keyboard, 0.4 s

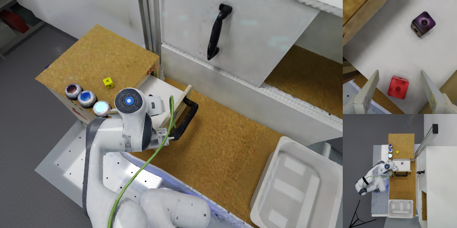R -123 725 349, -5 94 34, 98 -2 19, 65. Camera 926, 1 90 44, 100 -1 0

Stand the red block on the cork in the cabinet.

> a3 f3 s16 i2 e6 j1
